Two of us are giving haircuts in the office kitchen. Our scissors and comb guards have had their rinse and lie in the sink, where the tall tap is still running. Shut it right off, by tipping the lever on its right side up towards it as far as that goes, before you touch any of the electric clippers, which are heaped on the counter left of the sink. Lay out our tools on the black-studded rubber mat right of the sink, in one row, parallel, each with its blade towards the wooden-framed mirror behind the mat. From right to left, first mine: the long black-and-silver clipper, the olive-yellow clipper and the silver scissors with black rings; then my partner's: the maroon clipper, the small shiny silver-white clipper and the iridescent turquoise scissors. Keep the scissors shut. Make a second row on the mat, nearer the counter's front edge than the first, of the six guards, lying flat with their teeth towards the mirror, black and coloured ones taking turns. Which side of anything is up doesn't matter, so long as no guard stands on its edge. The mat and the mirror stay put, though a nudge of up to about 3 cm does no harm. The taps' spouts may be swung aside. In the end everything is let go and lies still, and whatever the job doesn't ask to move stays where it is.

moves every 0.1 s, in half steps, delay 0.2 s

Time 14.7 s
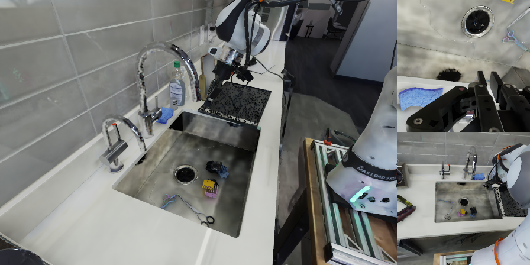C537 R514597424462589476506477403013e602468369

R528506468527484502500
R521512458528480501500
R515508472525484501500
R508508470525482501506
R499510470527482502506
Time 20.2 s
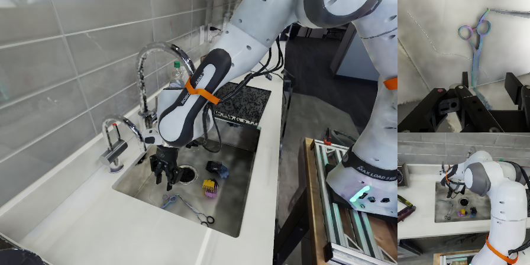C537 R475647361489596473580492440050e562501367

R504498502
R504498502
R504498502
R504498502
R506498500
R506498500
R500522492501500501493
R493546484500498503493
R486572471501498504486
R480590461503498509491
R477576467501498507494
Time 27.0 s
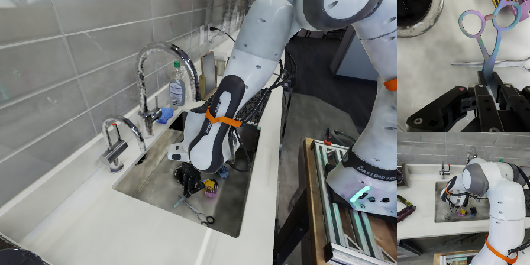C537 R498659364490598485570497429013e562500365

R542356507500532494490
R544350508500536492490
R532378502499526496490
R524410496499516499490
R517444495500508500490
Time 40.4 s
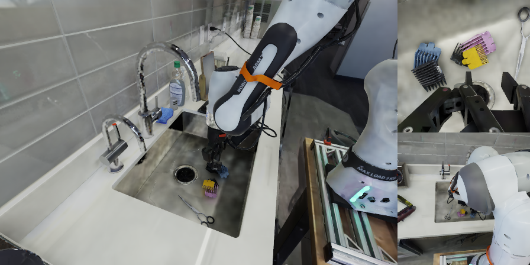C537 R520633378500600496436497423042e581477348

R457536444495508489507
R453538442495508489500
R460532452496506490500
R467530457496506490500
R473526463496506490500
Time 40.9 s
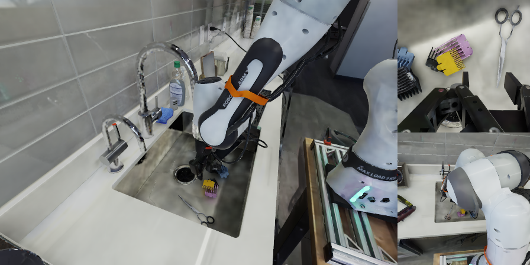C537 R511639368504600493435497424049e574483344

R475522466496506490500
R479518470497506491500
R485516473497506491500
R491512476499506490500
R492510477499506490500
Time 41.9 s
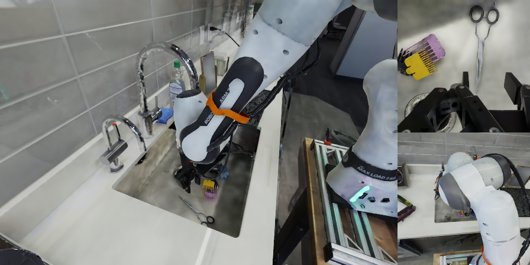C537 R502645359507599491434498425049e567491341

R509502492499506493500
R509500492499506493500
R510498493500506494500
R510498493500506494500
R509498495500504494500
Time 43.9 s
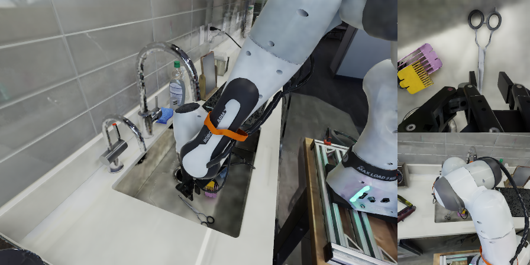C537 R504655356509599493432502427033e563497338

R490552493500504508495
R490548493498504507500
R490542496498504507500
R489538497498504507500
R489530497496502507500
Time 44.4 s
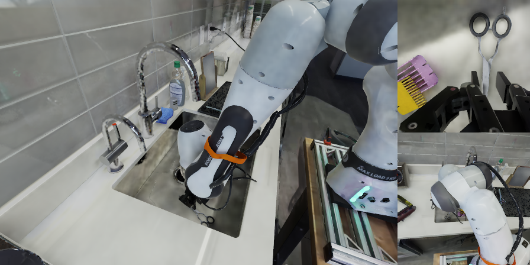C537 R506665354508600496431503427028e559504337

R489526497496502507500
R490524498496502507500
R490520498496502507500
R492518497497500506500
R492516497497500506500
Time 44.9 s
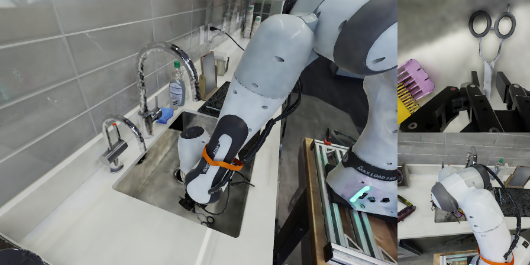C537 R506670354508600497430503428028e557508337

R492514497497500506500
R493514496497500506500
R493512496496500507500
R493510496496500507500
R492506497496500507500
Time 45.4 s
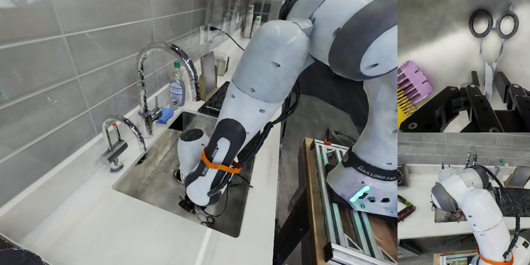C537 R506672354508600497430503428028e556509337

R492504497497500506500
R493504498497500506500
R496504498
R497504500
hold
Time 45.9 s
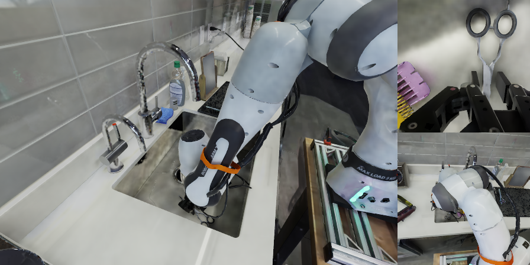C537 R505672354506600496430501429028e556510338

hold
hold
hold
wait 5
R501504499500500500472
R501504499500500500472
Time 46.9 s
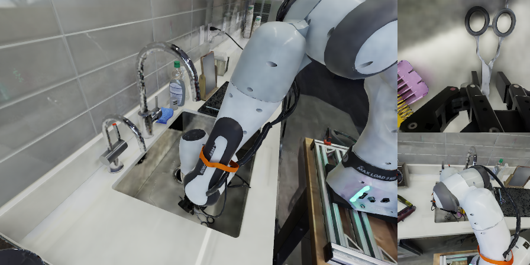C537 R504673354505600495430500428028e556510339

R503504500500500500476
R507504504500500497486
R507504504500500497488
R507504504500500497488
R507504504500500497488
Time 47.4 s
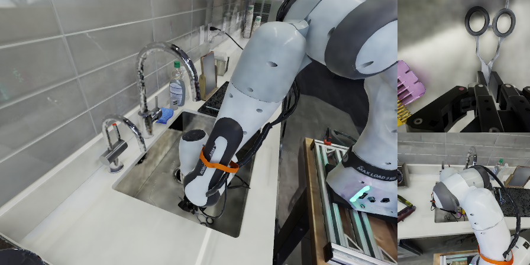C537 R504672353504600495430499428013e556509339

R507504504
R507504504
R507504504
R507504504
R507480504
R508456506
R519422523
R530388537
R552362563500498500490
R550378546
R567374558497494497490
R578374567497494497490
R589368584497492497490
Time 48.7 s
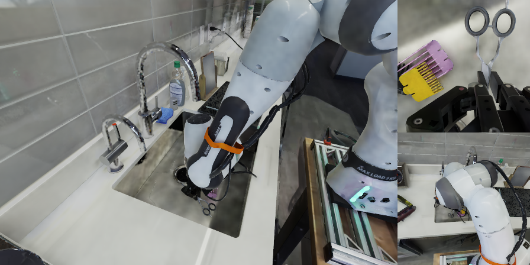C537 R507661363503600497430500429013e561500341

R574390560494494497490
R576386560493494498490
R578382561493492498490
R586372575494490500490
R592364581494490500490
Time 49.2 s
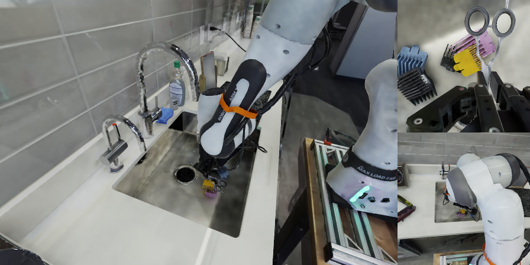C537 R517647378503600499432501427013e570487347

R574390551492492500490
R571394543492492500490
R571398543492490500490
R557420525493492501490
R544438508493496501490
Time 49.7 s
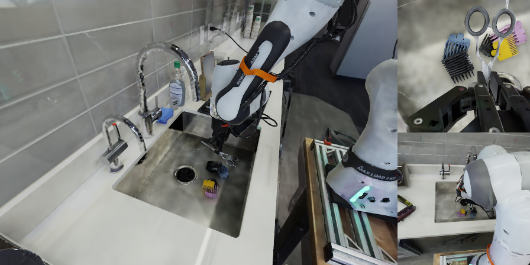C537 R527631395504600500435502424013e583476353

R530458485493498501490
R523472478492498500490
R519478479493498498490
R516478482494498500490
R510478485
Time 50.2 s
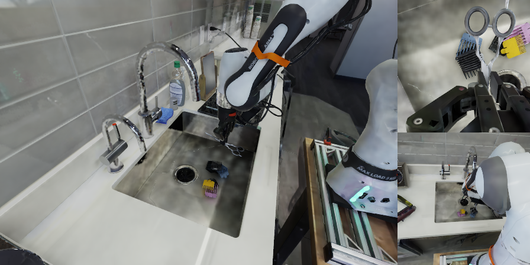C537 R532625399503600499437501423013e590471356

R506478489
R503484492
R500490497
hold
R499504501
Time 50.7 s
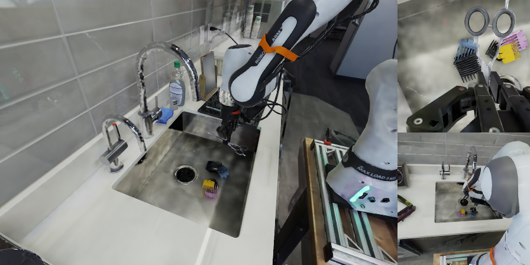C537 R534622397503600497438499422013e594469356

R497506503
R497506503
R498506504
R497506506
R497506506
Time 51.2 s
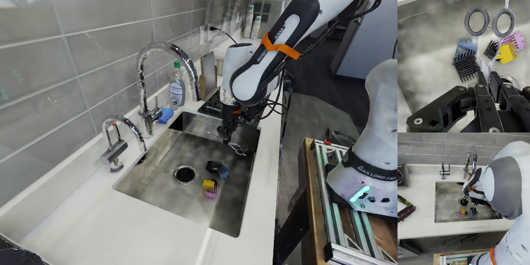C537 R534621396502600496438499422013e595468357

R497506506
R497504506
R494502506
R494502506
R493500504
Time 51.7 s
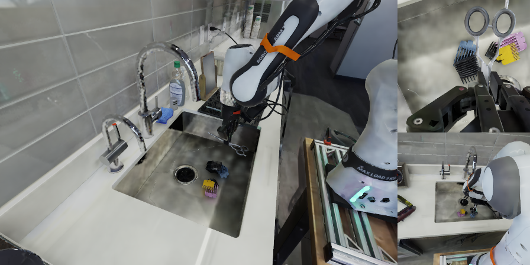C537 R534622396503600496437499422013e595469356

R494500503
hold
hold
hold
hold
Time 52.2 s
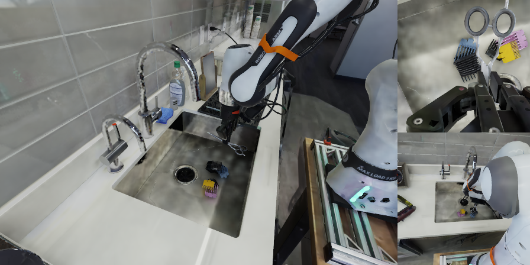C537 R533622397503600497437500422013e594469356

hold
R506490527
R513480554499496499490
R516476563
R521470577497494497490
R522464581496492498490
R524460585496490498490
R520466564494492500490
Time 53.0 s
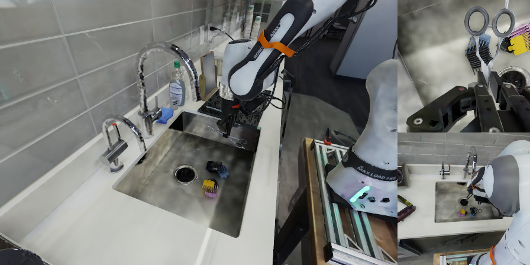C537 R535620406503600499437501422013e595469358

R523464564493492498490
R523464567493490498490
R524460577493490498490
R520466561494490500490
R521470566494490500490
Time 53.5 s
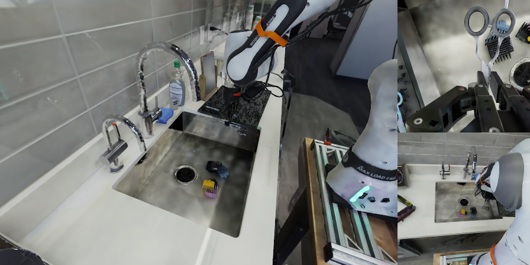C537 R538615421504600499439502421013e596469362

R523472570494490500490
R525472581494490497490
R523478567494490497490
R522484573494490497490
R521488577494490497490
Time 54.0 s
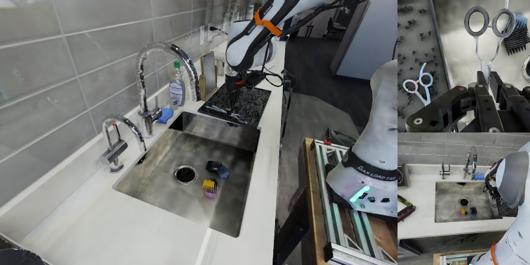C537 R541610434503600499441501419013e597469366

R522490587494490497490
R517494570494492497490
R514496572494492500490
R513500574494490500490
R514500584493490501490
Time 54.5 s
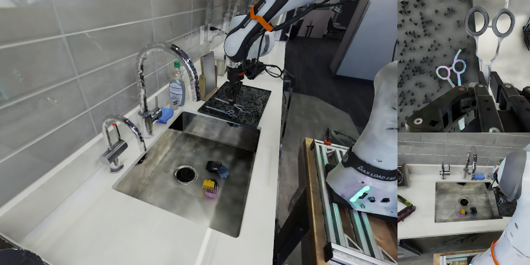C537 R545607449505600500444502417013e594471370

R510502568493492501490
R510504571493492501490
R508504575493492501490
R508504584493490501490
R506504567491492503490
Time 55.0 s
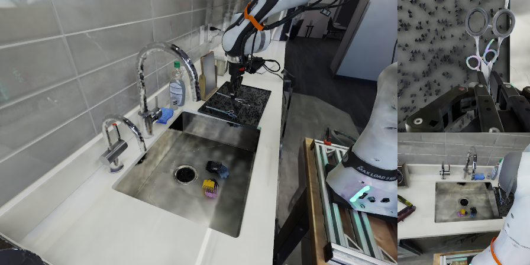C537 R549606463506600500446503416013e590475375

R507506571491492503490
R507506574491492503490
R508506586491490503490
R504506568491492503490
R505506572491492503490
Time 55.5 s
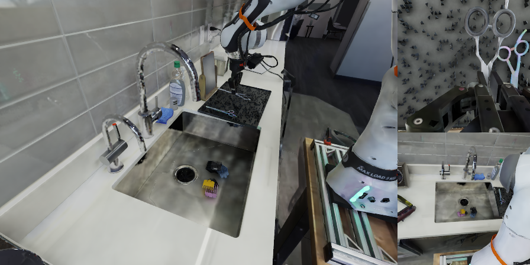C537 R552606477507600500448503414013e587481382

R505506575493490504490
R505506586493490504490
R504506568493492504490
R505508572493492504490
R505508578493490504490
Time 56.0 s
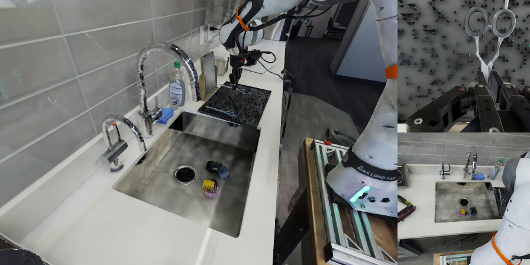C537 R555606492508600500451504413013e585488390

R505506589491490505490
R503506569491492505490
R504524571491492505490
R503540569493492504490
R500544561494492506490
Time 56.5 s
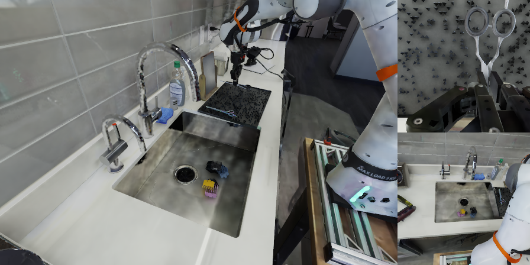C537 R558606506509600499453503412013e585496399

R498558544494492506490
R494564525493494507490
R491562514493494507490
R489554508494494508490
R490544507496496507490
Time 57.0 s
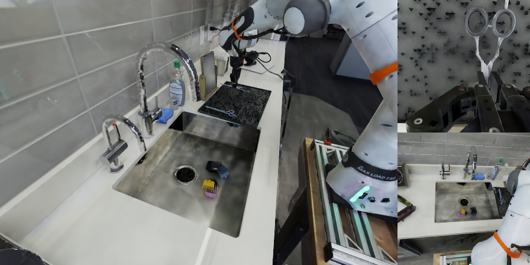C537 R560615514510600499455503411013e584506407

R491536508497496508490
R491528508497496508490
R494520508497496508490
R494520508497496508490
R493520507497496508490
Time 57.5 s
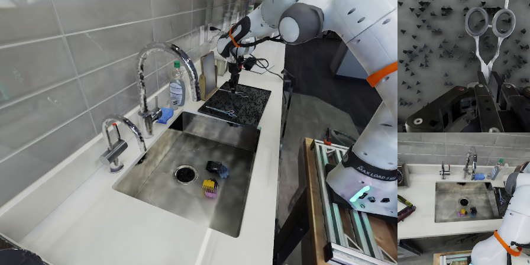C537 R559622514510599497455502411013e583511409

R493522507498496510490
R493522507498496510490
R494518506497496508490
R496512504497496508490
R494506506497498508514
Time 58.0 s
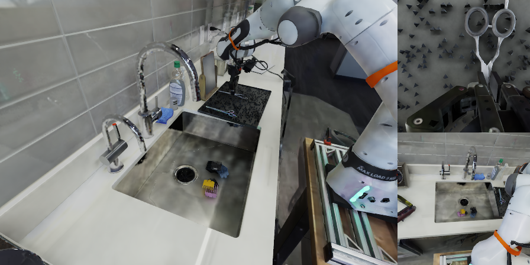C537 R559625514510599498455502410013e583512410

R494504506497498508512
R494504506497498508512
R496506504497498508500
R497506503497496508500
R499504501497498506500
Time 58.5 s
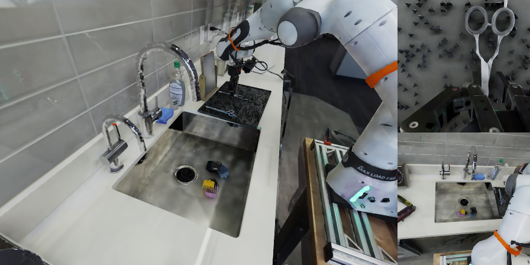C537 R559626514509600497456502410025e583513410

hold
hold
R497500497
R497500497
hold
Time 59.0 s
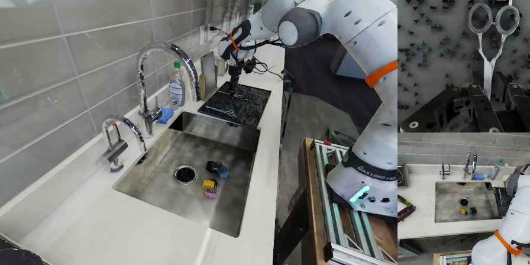C537 R559627515506600496456499410025e585513411

hold
hold
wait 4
R500472500
R499444501
R493406490
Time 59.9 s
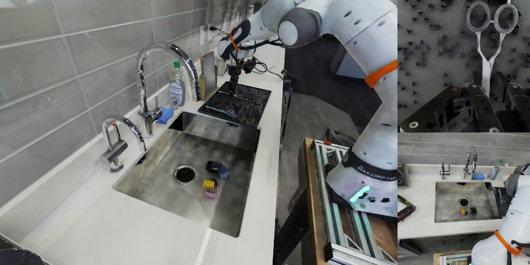C537 R558626515506600496457499410025e585513411

R492376477
R491390445501506499500
R492418416503508497500
R497452390502512496500
R504478400502510496500
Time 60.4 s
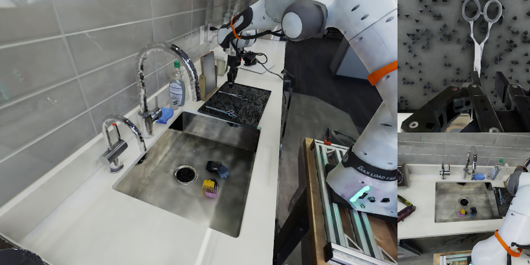C537 R554612514504600496457499410025e585507408

R505486398503510497505
R508486398503512497505
R507482391504512499500
R508480407504510499500
R506478403504510499500
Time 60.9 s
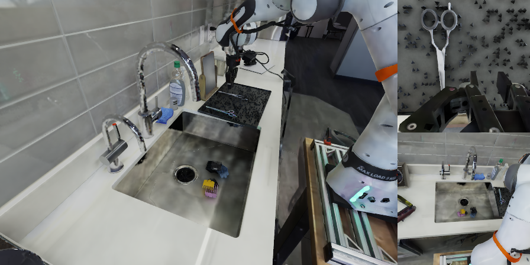C537 R550609499505600495453498412031e584496398

R505478398506512500500
R504478391506512500500
R506480405506510500500
R505480401504510502500
R504480400504510502500
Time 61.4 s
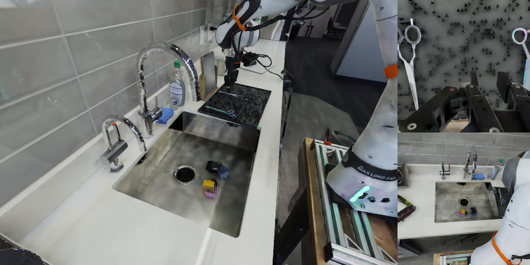C537 R547608484505600495448498414031e585487389

R502480393504512502500
R505480410506510500500
R503480405506510500506
R502480401504510502506
R501480394504510502500
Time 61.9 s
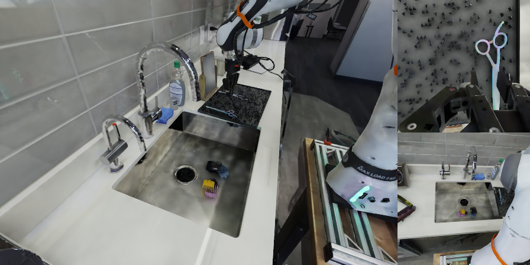C537 R544606469504600495444498417031e588479381

R505482410506508503500
R502480407506508503500
R502482404506510503500
R499480395506510503500
R502482410504508504500
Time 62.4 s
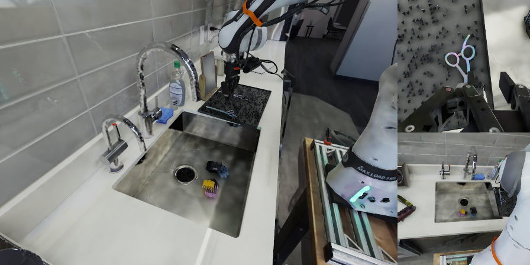C537 R541604453504600495440499420037e593473373

R502482407504508504505
R501482405504510504505
R498482397504510504500
R498484411504508504500
R496484407504508504500
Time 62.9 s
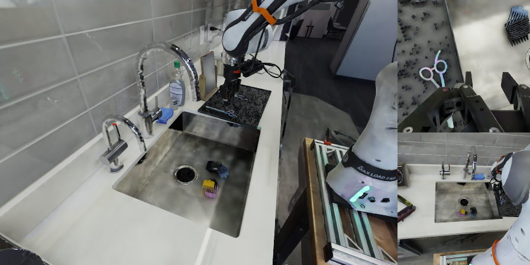C537 R539603440504600495436499423042e599469368

R496484404503510506500
R492484394504510507500
R496486409504508507500
R496486407504508507500
R496484404503508506500
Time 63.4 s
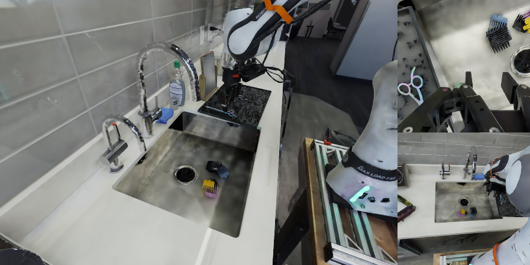C537 R536601425504600496432499426042e605466364

R494484395503508506500
R495486411503506506500
R495486408504508507506
R494486406504508507506
R494486398504510507505
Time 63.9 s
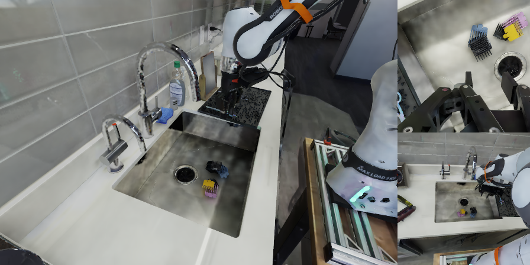C537 R533600410503600495429499429043e611463361

R496486412503508506500
R498486411503508506500
R496486409503508506500
R494486401503508506500
R498488416503506506500
